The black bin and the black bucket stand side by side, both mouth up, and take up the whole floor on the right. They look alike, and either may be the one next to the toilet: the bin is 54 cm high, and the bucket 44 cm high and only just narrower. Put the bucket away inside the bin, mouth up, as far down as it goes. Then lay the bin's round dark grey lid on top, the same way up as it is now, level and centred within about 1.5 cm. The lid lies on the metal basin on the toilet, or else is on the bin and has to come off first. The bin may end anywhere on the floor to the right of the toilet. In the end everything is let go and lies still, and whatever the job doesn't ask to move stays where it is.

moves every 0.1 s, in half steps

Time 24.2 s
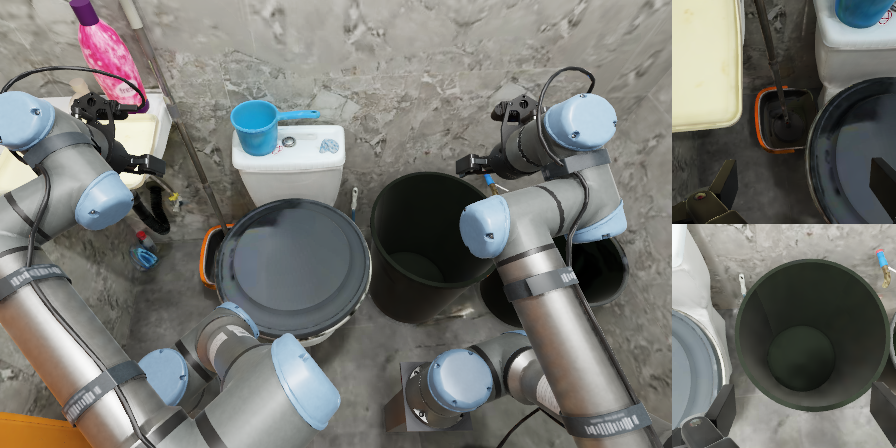C557 R585648384498588548600502501088 L402649381499587549600500501087

R516498519498506500500 L500508496499492494500
R533498539494512499500 L503514492495484486500
R568502570490522499500 L503528484490472475500
R589508588486528501500 L504534480487464469500
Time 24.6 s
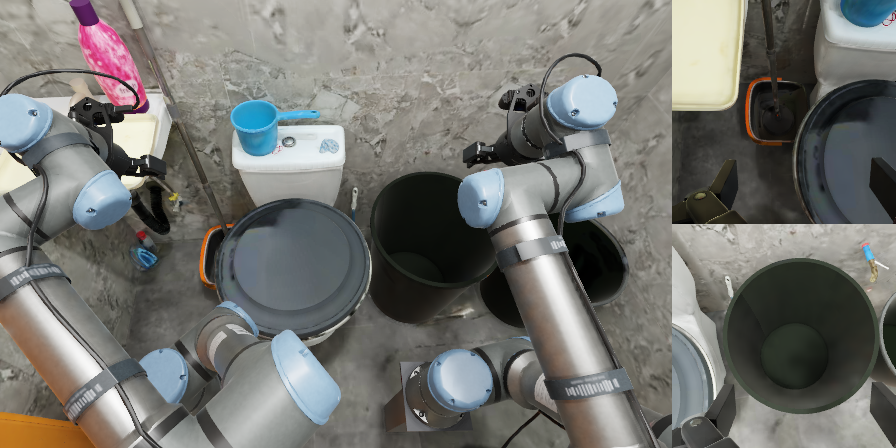C557 R593648392502590544600501492088 L403652379503589545599490513087

R614518596486532503495 L504538478485456465500
R620526594486530503495 L506540476483454462500
R630538581486528503494 L508540477481454462500
R632542575486528503500 L508538477481454462500
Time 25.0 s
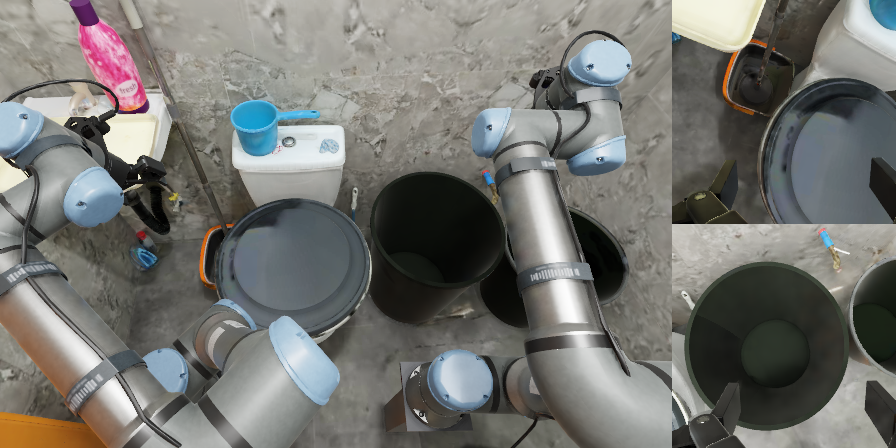C557 R615654409508594534596501473082 L404659375512592537586471542087

R635550562490526505500 L510536479481452462500
R638554556490524505500 L510536479481452464500
R639562542492522505500 L510534481479452466500
R639564536490524505500 L510534481479454466500
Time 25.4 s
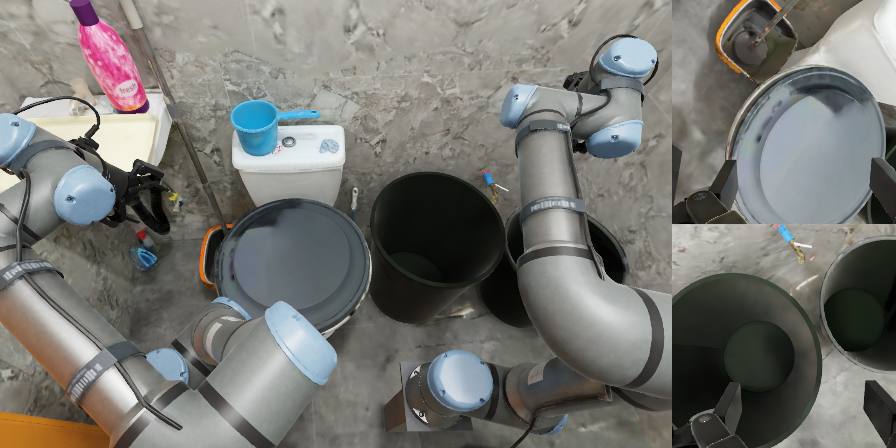C557 R641664418510596526591502458081 L406666371523592531561462570087

R638570524492522505494 L509532483477452466500
R639570520492522505494 L509530483477454466500
R640576508494520505493 L509528485475452466500
R638578502493520507500 L509528485475454466500
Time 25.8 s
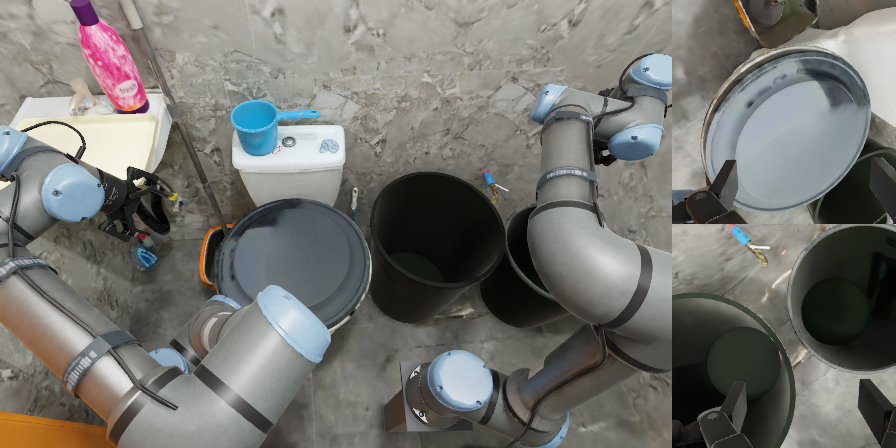C557 R666678421510598519584502445075 L408671368534590526528464589087

R635584491493520507500 L509528487473452468500
R632584487493518507500 L509528487473454468500
R628588479496518506500 L509526489472454470500
R627590473496518506500 L509526489470454469500
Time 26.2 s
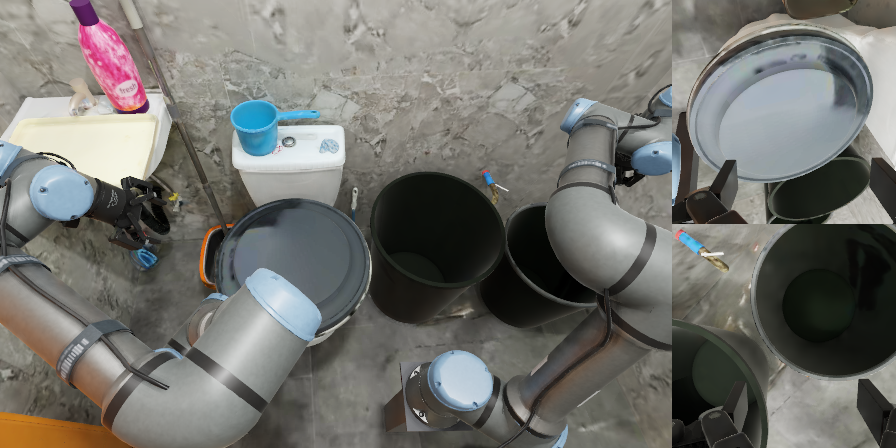C557 R690694418507599514576504436074 L410676365545587522494479598087

R623592464496518506495 L507524491470456469500
R622594460495518508495 L507526493469456467500
R616598454497516508493 L504526494468456469500
R611600449497516508500 L504526494466456469500
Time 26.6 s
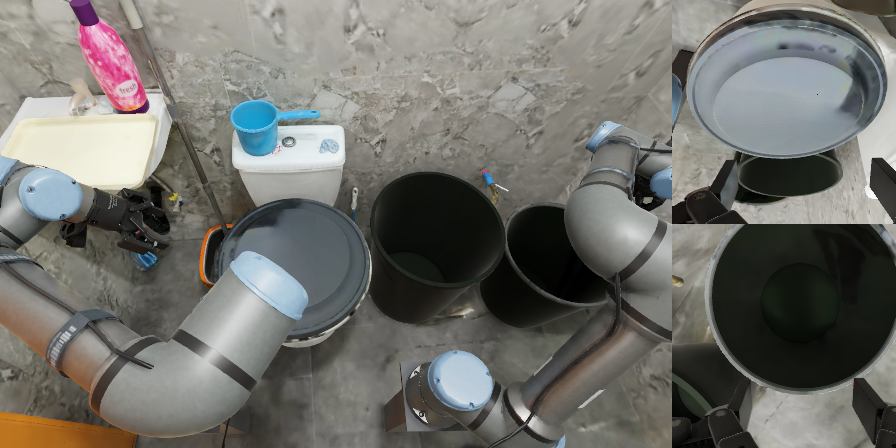C557 R712711410504599511569505427068 L411680364556581519464503593087

R605602443498516506500 L502526496466458469500
R603604440498516506500 L500526498466458469500
R598608436498516506500 L500530500464458469500
R592610433497514508500 L498532500462458469500
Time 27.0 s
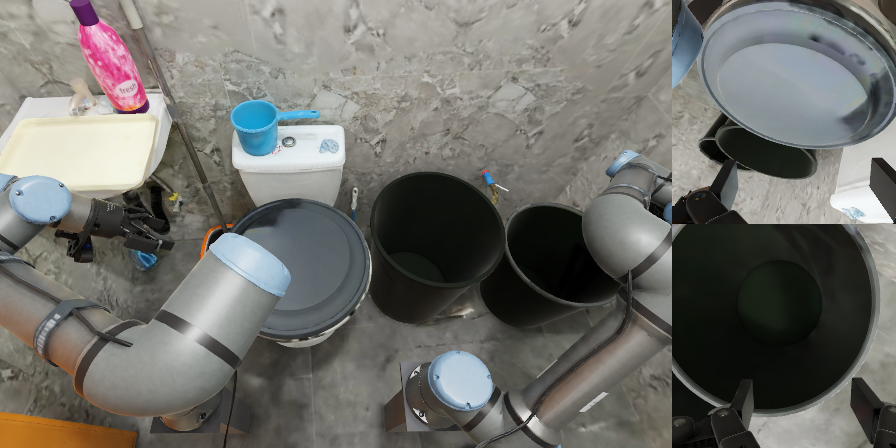C557 R731731399501600509560507421067 L411685364566573519444531577087

R582612429498514506493 L496536502462462469500
R580616427498514506493 L494536503462462469500
R570620426499514506490 L494542505462462469500
R567624425499512506500 L494546505461462469500
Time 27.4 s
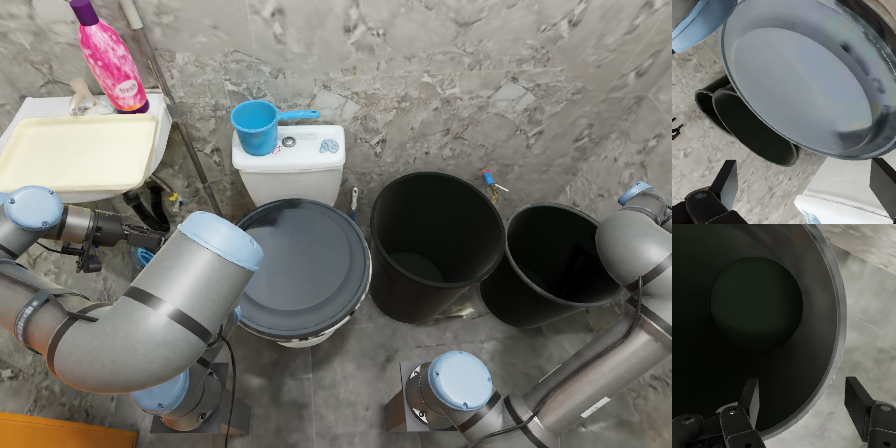C557 R745752385498600508553508415058 L410693364575563520437559551087

R552626430499510506493 L489558507459464468500
R544628435500510504500 L489566509459466468500
R524606458500506502494 L489584513459466468500
R510582473 L489598515459468468500
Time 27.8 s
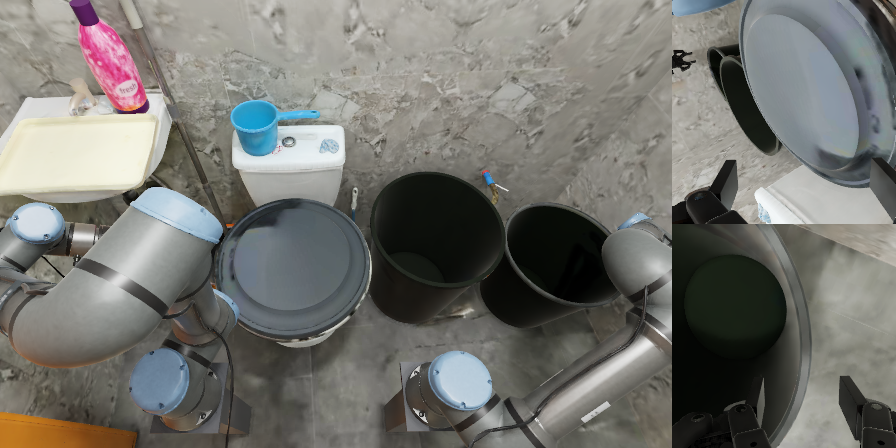C557 R752773375496600508548509413052 L408706366582553522444581518087

R501542490 L495626516461470469500
R501520494 L503646516462474471500
L517654513472482480500
L525650512481488486500
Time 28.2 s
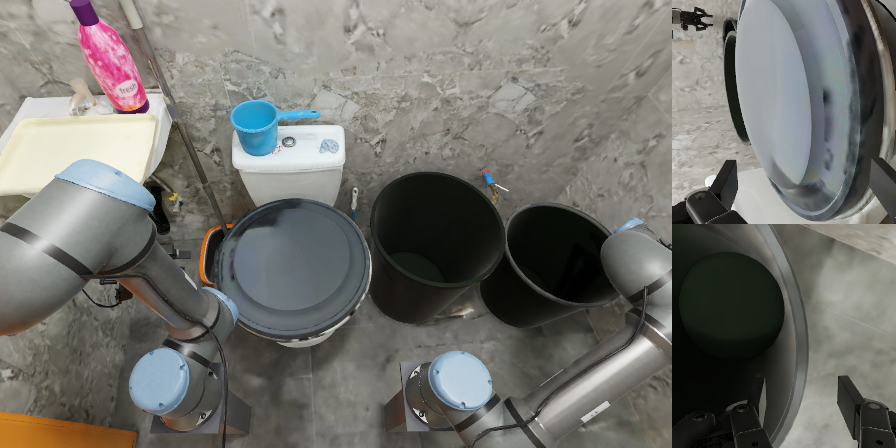C557 R752777374496600508548509413051 L409732369587544524456590492087

L528618506491494493500
L524590502496496496500
L514542501
L508518501
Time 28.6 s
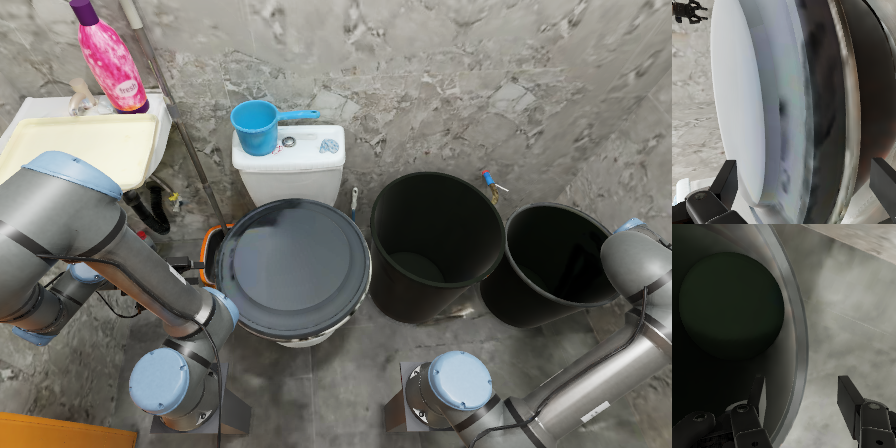C557 R752777374496600508548509413051 L412747370587543525459590489087

hold
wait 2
L522498506
L543498510
L561498515
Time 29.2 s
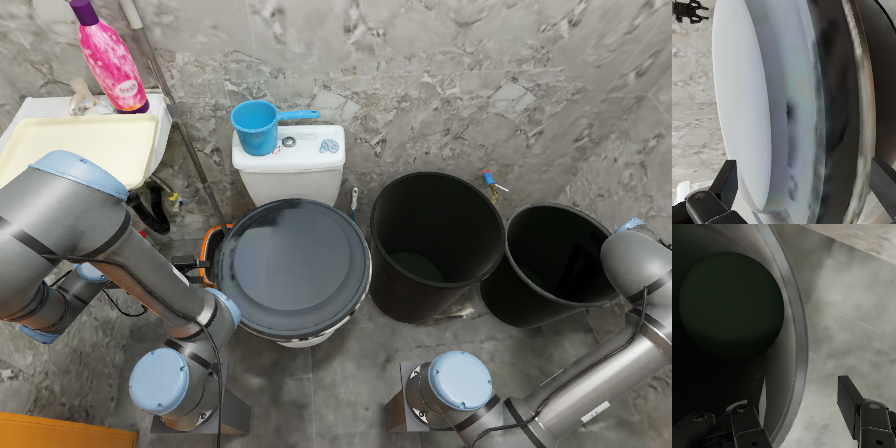C557 R752777374496600508548509413051 L417746371587542525459591489087

L563498515
L559498515
L555498515
L551500514
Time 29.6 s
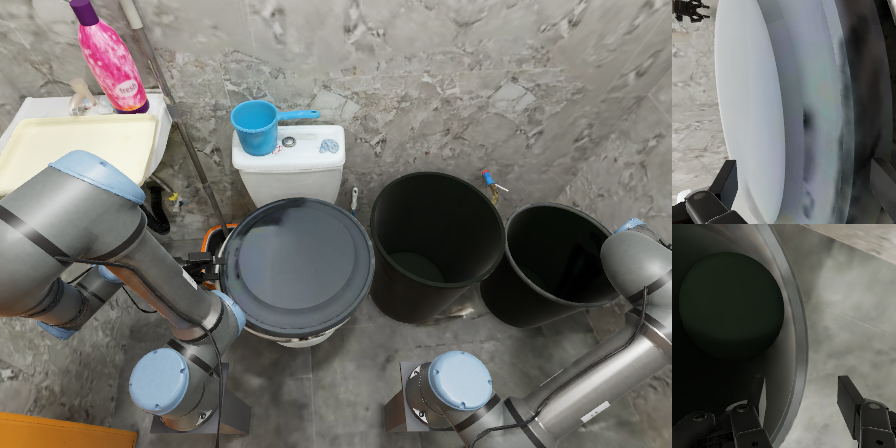C557 R752777374496600508548509413051 L428746374587542525459591489087

L551500514
L551500514
L553500515
L553500515
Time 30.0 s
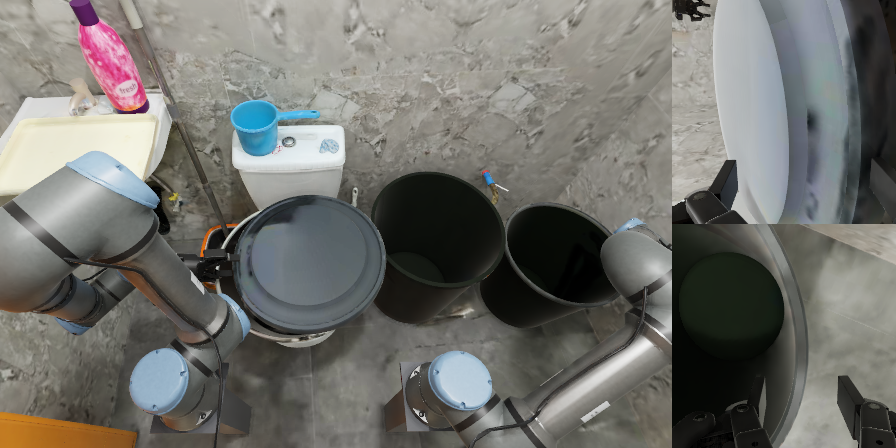C557 R752777374496600508548509413051 L438746376587542525459591489087

L551500514
L551498514
L551498514
L528498506
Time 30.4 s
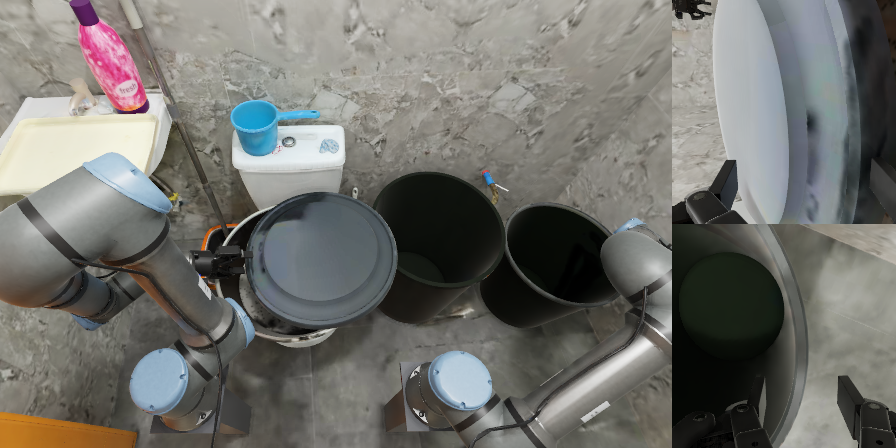C557 R752777374496600508548509413051 L447746379587543525459591489087

L502500500
L490500497
L494500499
hold
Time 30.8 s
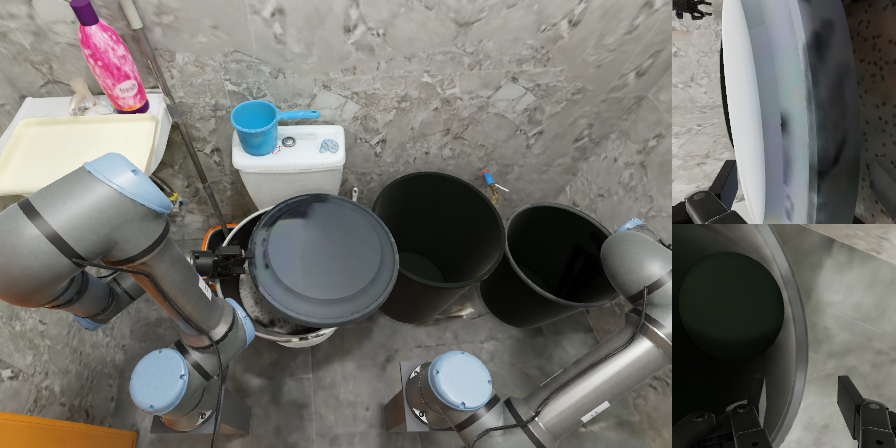C557 R752777374496600508548509413051 L447746378587542525459591489087

hold
hold
L503510508501500494500
L509518517503500490500
L532524521503500488500
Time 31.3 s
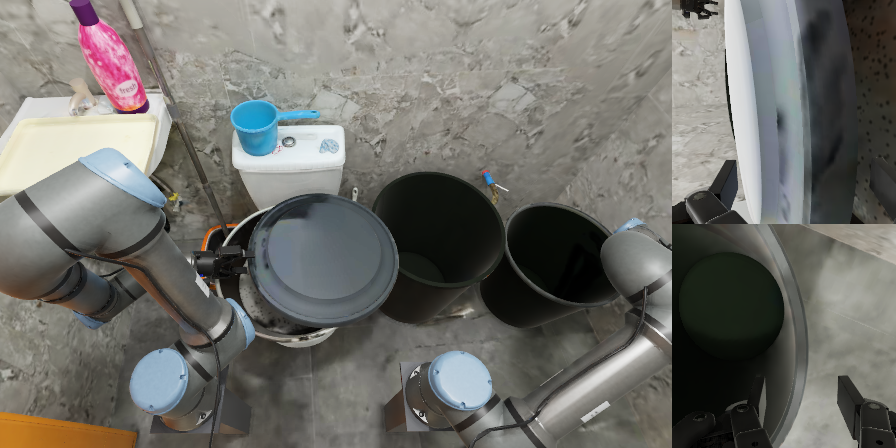C557 R752777374496600508548509413051 L448748380589539525463592490087

L552522520503500490500
L563520517501500490500
L559520515501500490500
L534512507503500490460
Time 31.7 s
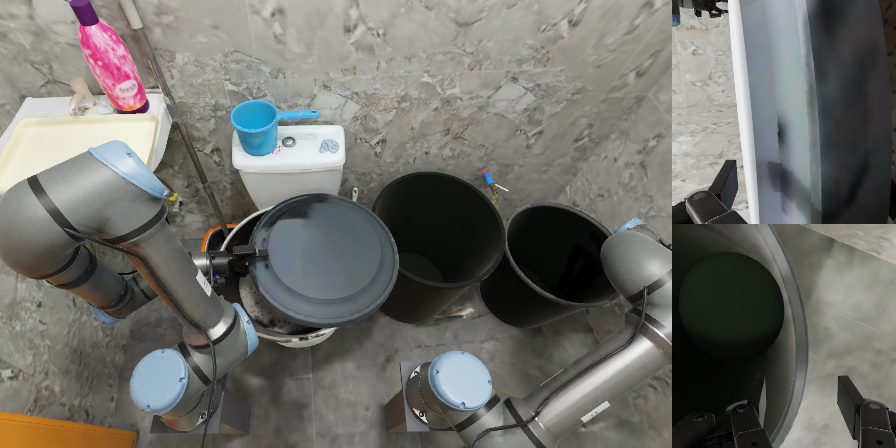C557 R752777374496600508548509413051 L458752384591533526468594491086

L512506501503500488460
L496502498503500488460
L496502500503500486460
L496502500505500486460
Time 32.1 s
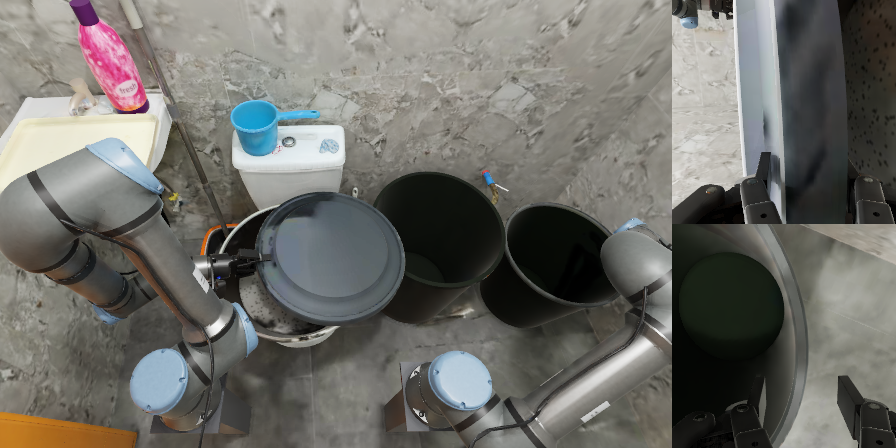C557 R752777374496600508548509413051 L458752383593525526476597493041

L496502502505500486460
L498502500503500492463
L500502500500500498463
L498476500501500494464
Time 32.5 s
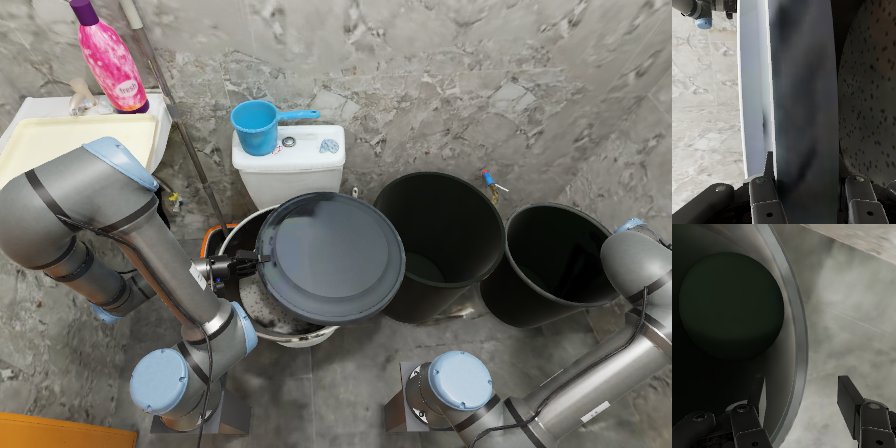C557 R752777374496600508548509413051 L458752383594520526481598494035

L498450500503500488490
L496430502505500482490
L496432502505500482468
L496458502505500490469
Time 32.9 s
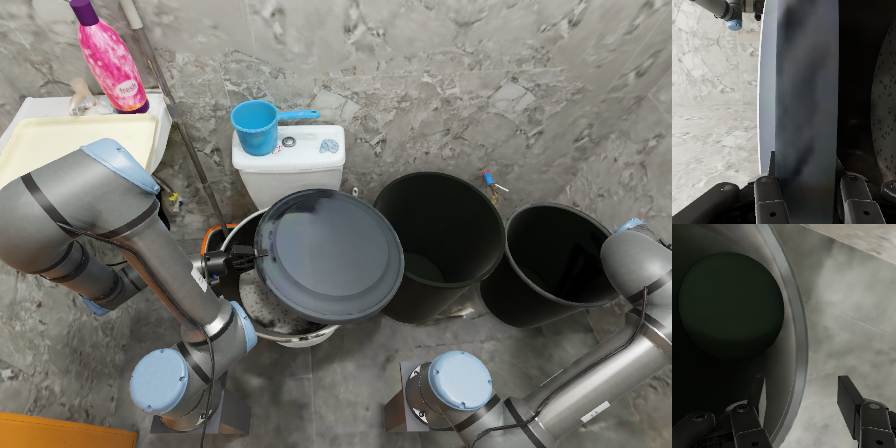C557 R752777374496600508548509413051 L457741383596510527491600497031

L498482500502500496469
L500500500500500500469
hold
hold
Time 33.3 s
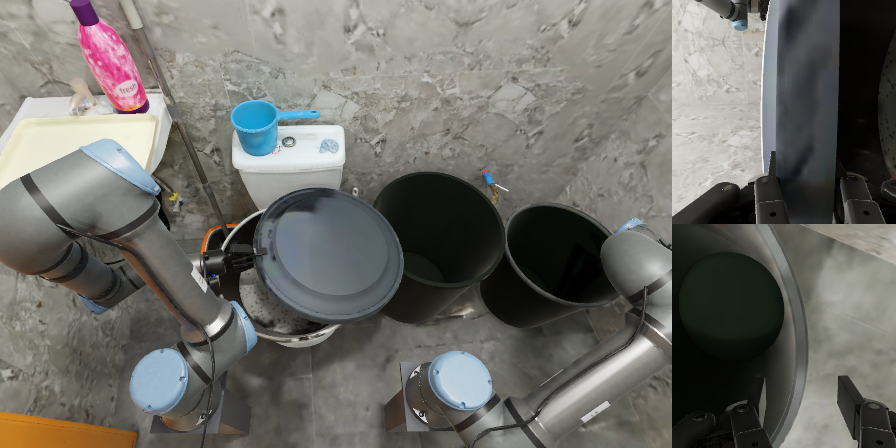C557 R752777374496600508548509413051 L457740383596509527491600498031

R498528500 L498476496500500498490
R498554500 L499452492502500496490
R496584500 L499410486503500492490
R496596502 L500386482503500488490
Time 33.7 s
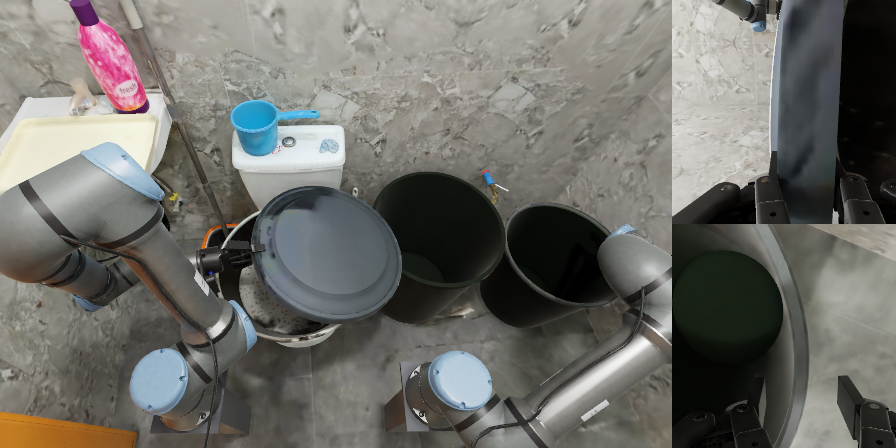C557 R751788374496600508548509413051 L457729381596505527495600498030

R496596504 L500366480503500486490
R495588508 L500366480505500488490
R495574508 L500366480505500488490
R495566508 L498366478505500488490
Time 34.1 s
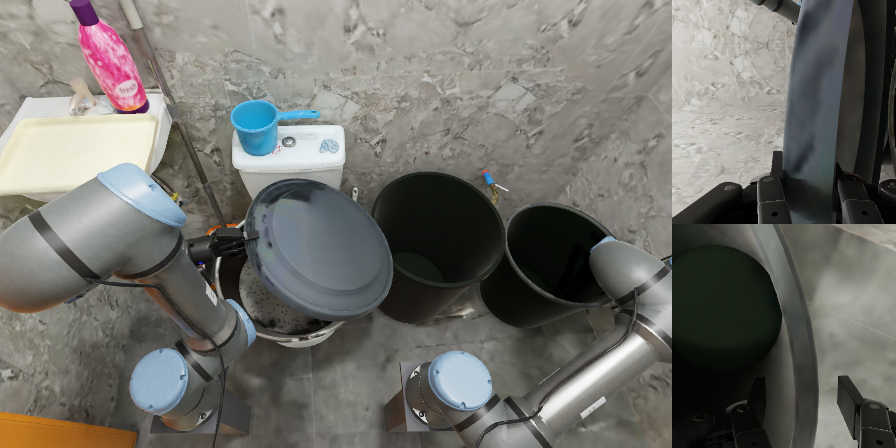C557 R751803375496600508548509413051 L457704377596496527504600501028

R498548506 L484370475503500488490
R498536504 L472372470503498492490
R500516502500502502460 L433390458500498500490
R498506502500502502460 L406404448499498506490
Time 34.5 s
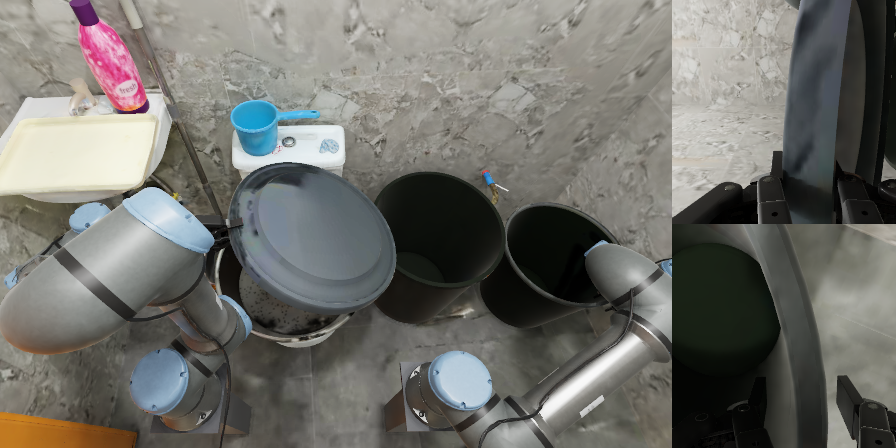C557 R751809375496600508548509413042 L449682371596493527507600502028

R498500502500500500460 L382426444497498510490
R498502500500500500466 L384432444497498510490
R500500500500500500481 L405450456497498508490
R500500500500500500484 L430462468498500506490
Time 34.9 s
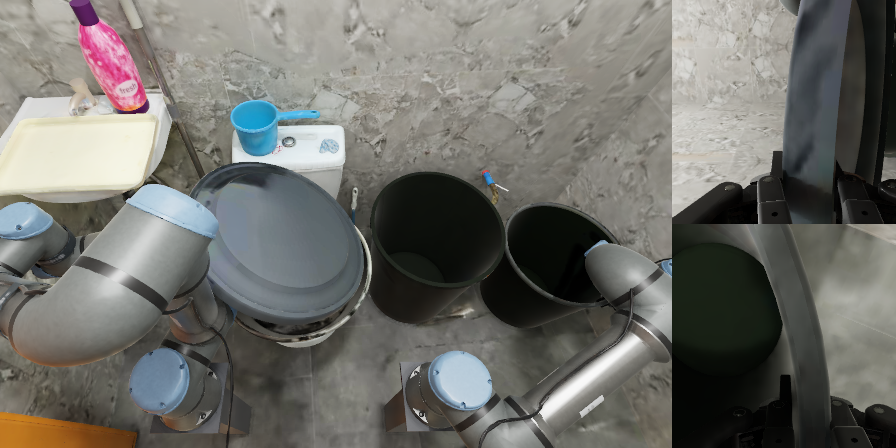C557 R750809375496600508548509413016 L430671362596499529501600500028

R500500500500500500484 L467482485
R500500500500500500484 L487492493
hold
hold
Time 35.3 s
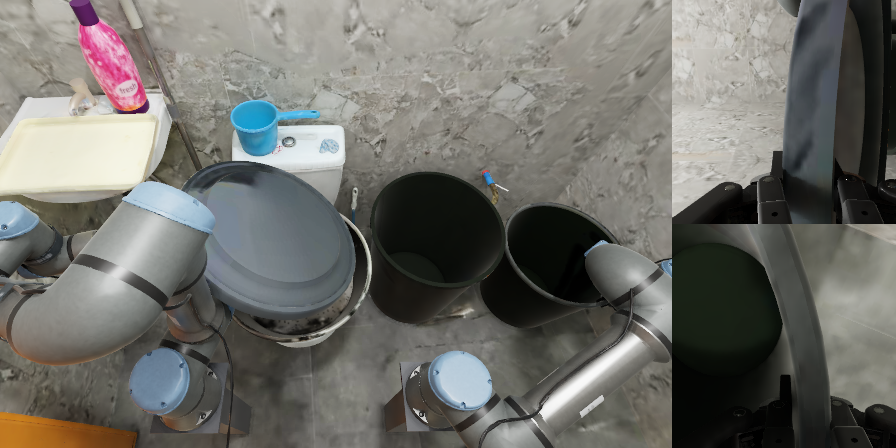C557 R750809375496600508548509413016 L427669361596500528500600500028

R500484500
R500466500496500500490
R500444500
R502432502496500498490
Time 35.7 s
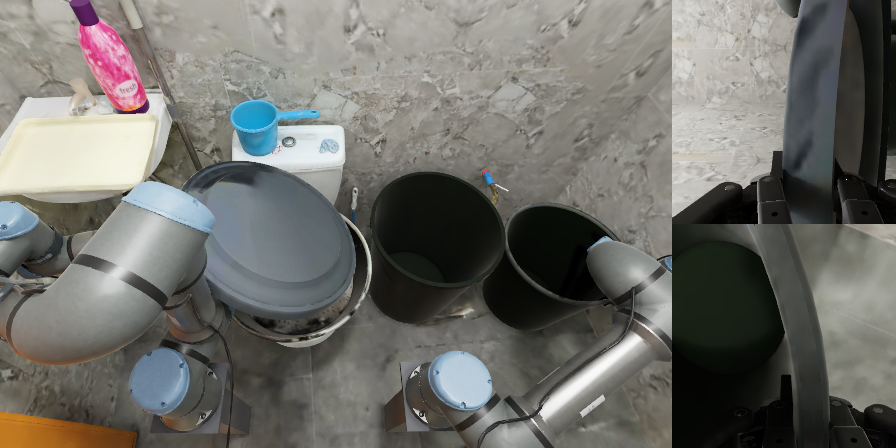C557 R750804375495600506548507412015 L427669361596500528500600500028

R502430502
R504430504498500496490
R504434504
R504436504
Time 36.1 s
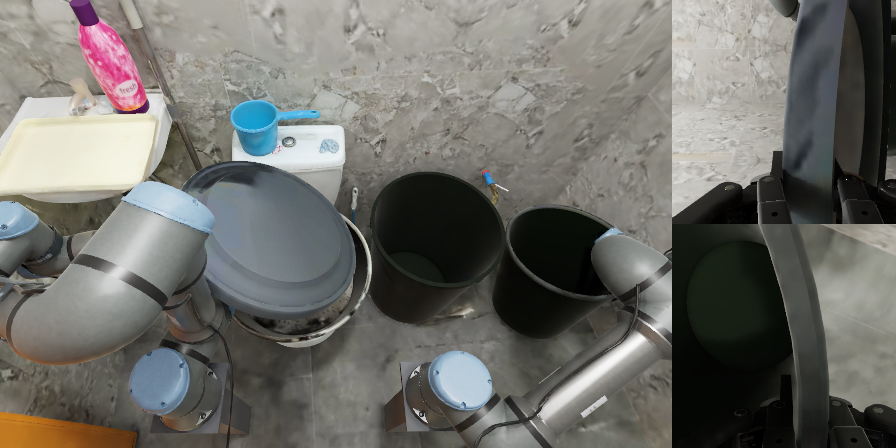C557 R750793375497600504548505412015 L427669360596500528500600500028

R502438504
R502438504
R502438502
R502436504
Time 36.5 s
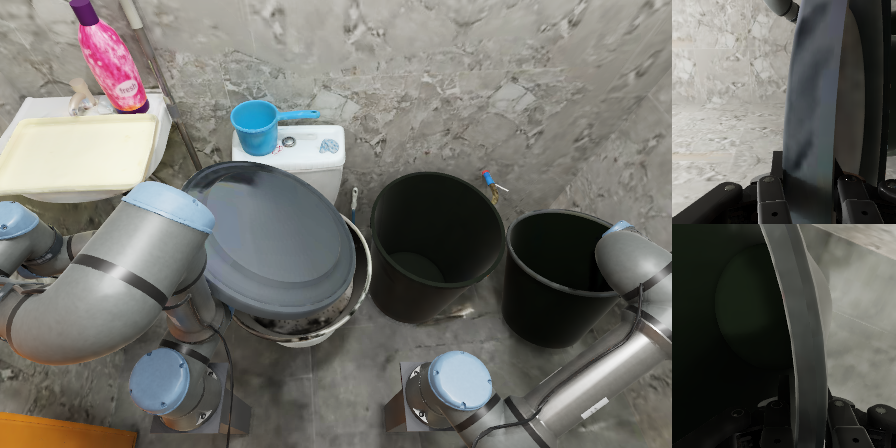C557 R750783375497600504548505412019 L427669360596500528500600500028

R498422504500498500482
R494410501500496500481
R488386499500494498480
R484368499502492498479
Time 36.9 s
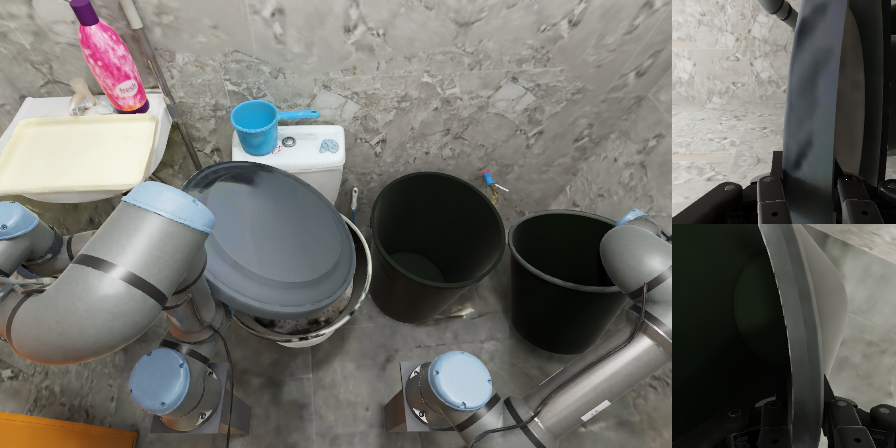C557 R749770374496600503550505413021 L427669360596500528500600500028

R500500500500500500480
R500500500
R510562505
R502500502500500500482
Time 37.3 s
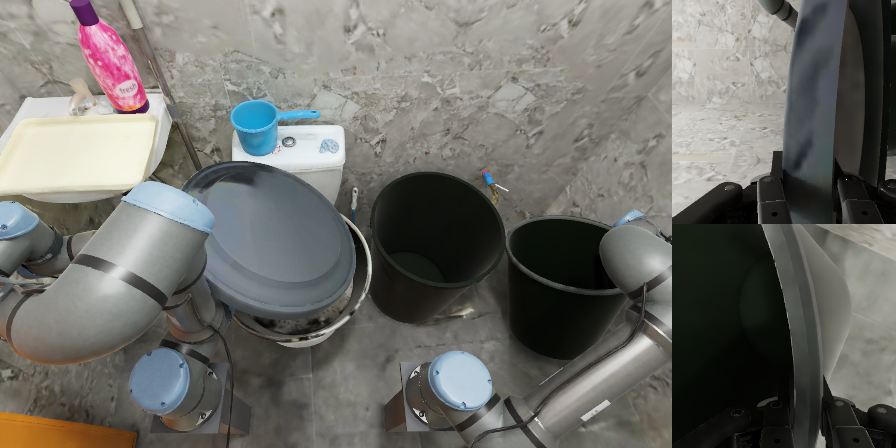C557 R748772373496600503549504413019 L427669360596500528500600500028

R505506506502500498482
R507510507502500500481
R507508509502500500481
R502506504500500500481
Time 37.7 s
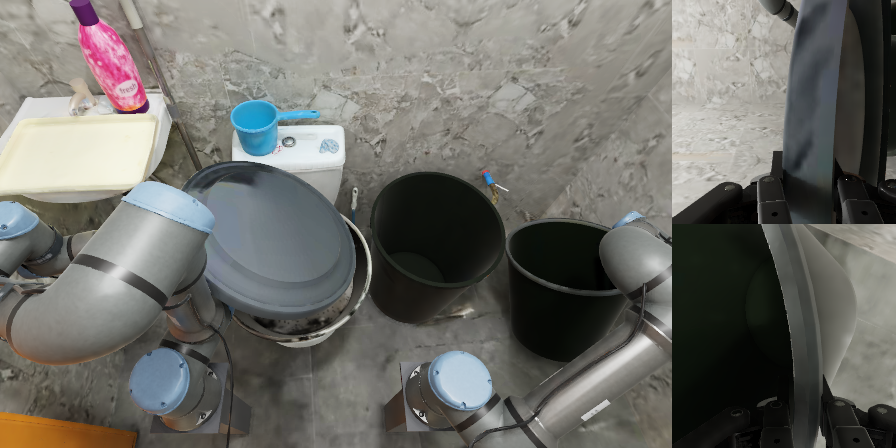C557 R749773374496600503549505413019 L427669360596500528500600500028

R498504502
R498502502
R496502504
R496502504
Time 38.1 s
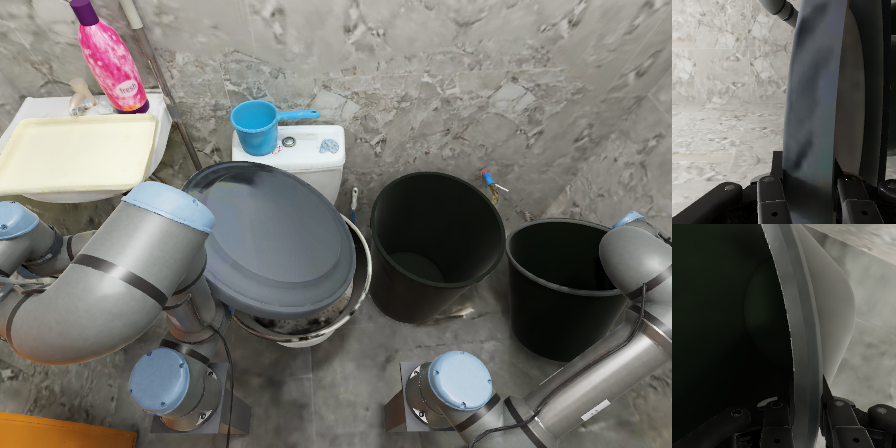C557 R749773374497600503549504413018 L427669360596500528500600500028

R494502505500498502518
R493502507500498502518
R494512505498504500518
R500522500498512496511
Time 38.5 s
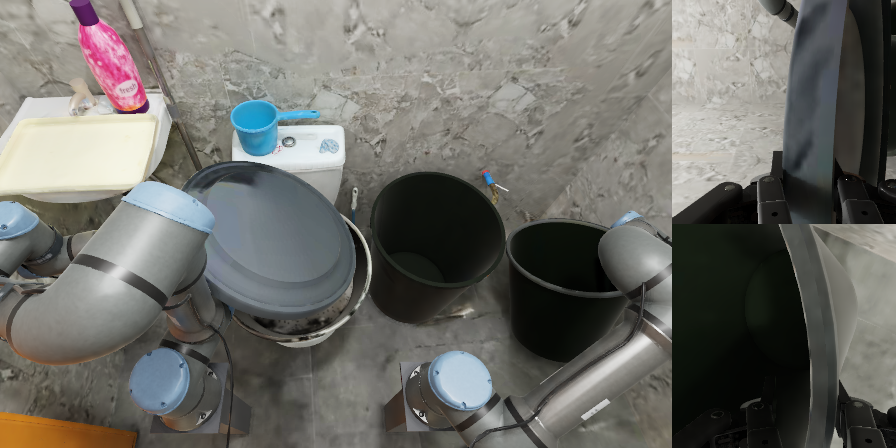C557 R749774374497600502548504412036 L427669360596500528500600500028

R502528496495514494500
R501530494492512495500
R500524496488508495500
R498518496488504495500
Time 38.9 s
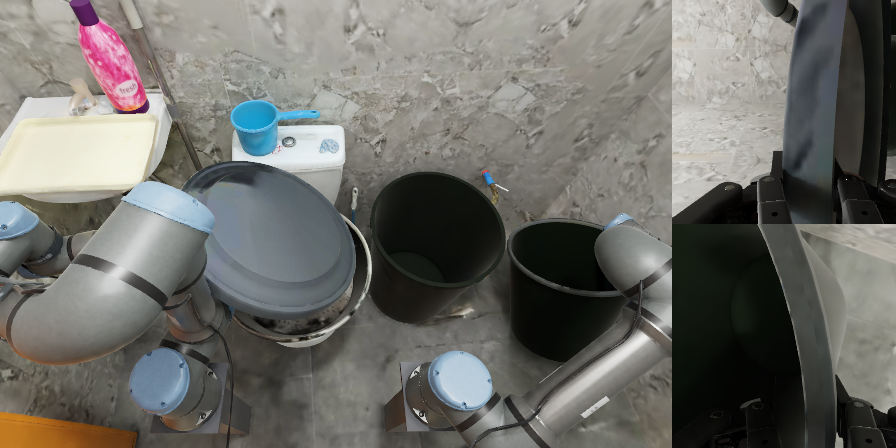C557 R750779373501600497542497409037 L427669360596500528500600500028

R498512498486500495500
R498510498486500495500
R498508500490500497500
R498504502
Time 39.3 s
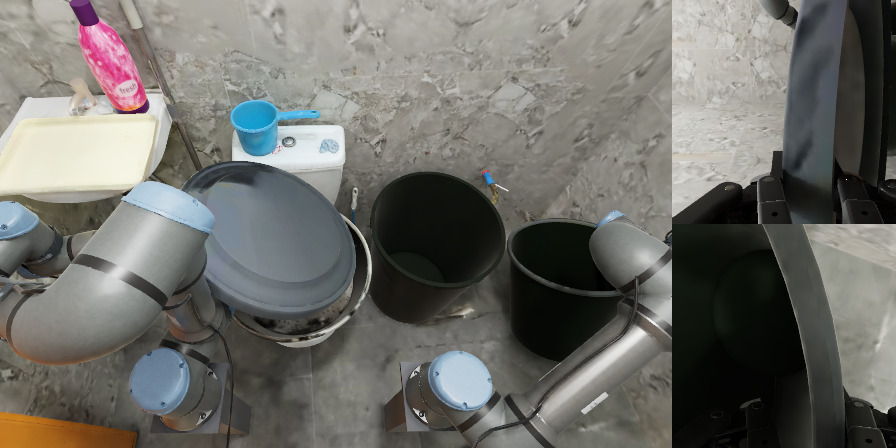C557 R750780372504599490541489410037 L427669360596500528500600500028

R500500500500500500464
R500500498500500500464
R502500498498500500465
R500500498498500500479
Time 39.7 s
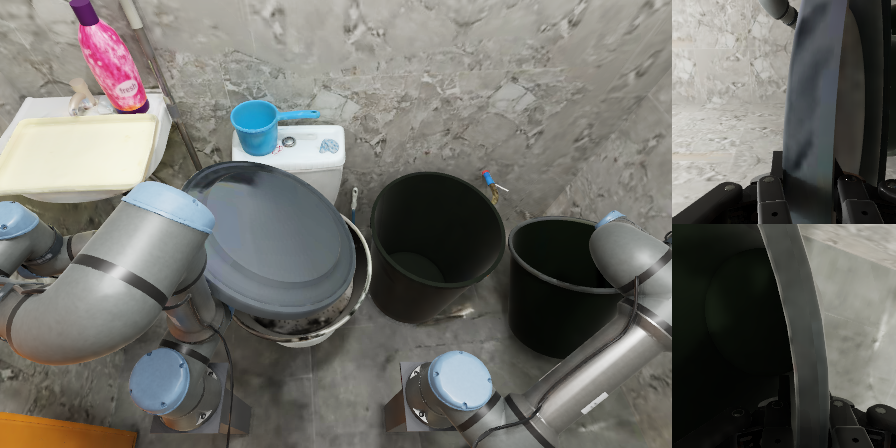C557 R750781372504599489541488410017 L427669360596500528500600500028

R504498500500500498483
R502498500500500498485
R500498502500500500485
R500496502500500500485
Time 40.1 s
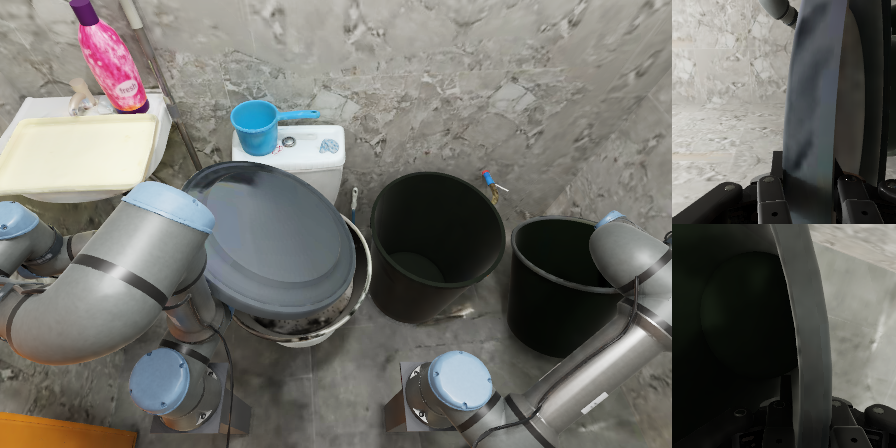C557 R750781371505599489541488410016 L427669360596500528500600500028

R500496502
hold
hold
hold
R500486500
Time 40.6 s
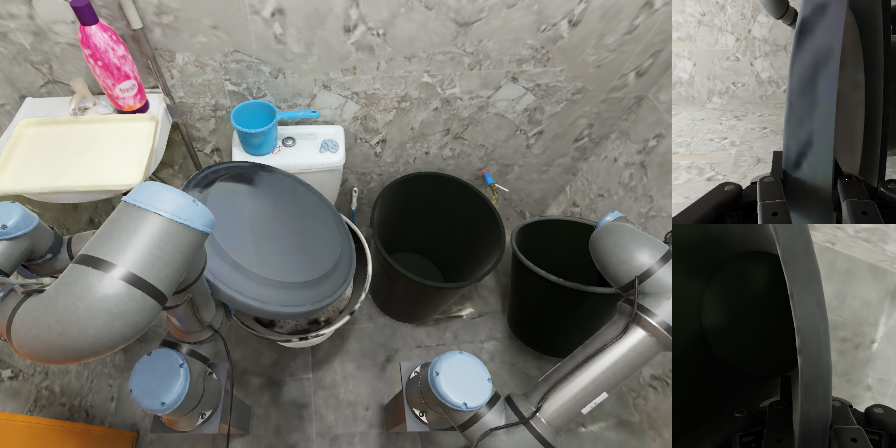C557 R750780372505599489541488410016 L427669360596500528500600500028

R498476500
R496466500
R496464502
R498476502
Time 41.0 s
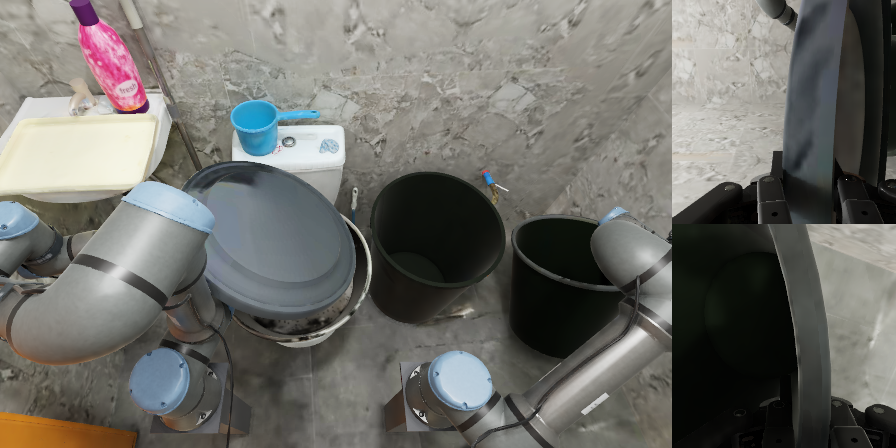C557 R749775371505599489541488410016 L427669360596500528500600500028

R498476502
R496474500
R498474500
R498474502
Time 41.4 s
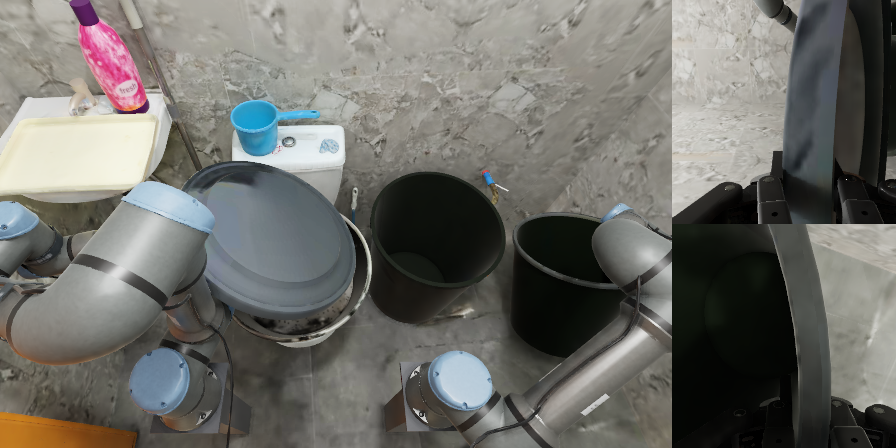C557 R749772371505599489541488410016 L427669360596500528500600500028

R498472502
R498462502
R498472500
R496472500
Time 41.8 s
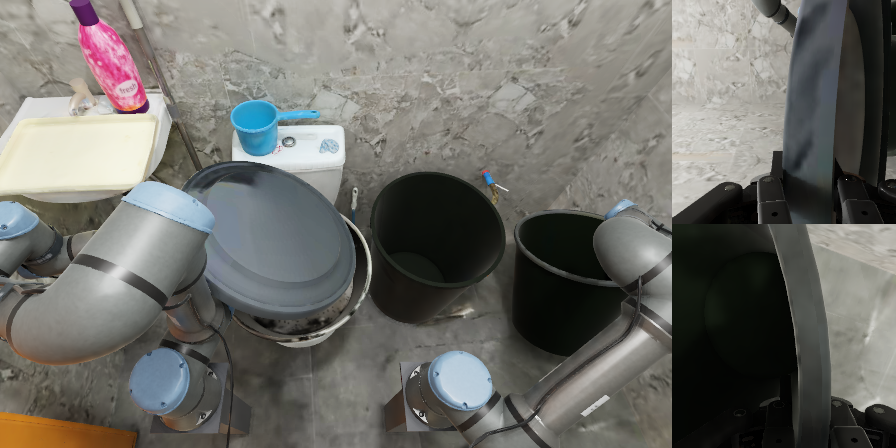C557 R748767371505599489541488410016 L427669360596500528500600500028

R496470502
R496464502
R498472502
R498472500
